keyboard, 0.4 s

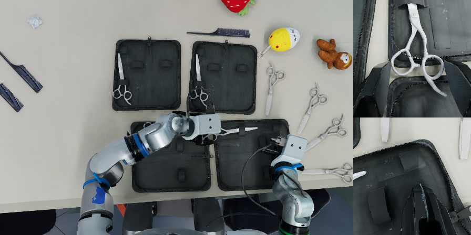R 311 829 90, 18 68 71, 97 1 -26, 0. L 117 827 123, 69 73 2, 3 -1 -100, 56. Camera 845, 2 98 19, 100 -2 0

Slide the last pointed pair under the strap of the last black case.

L> d22 f1 w2 i1 q2 x41
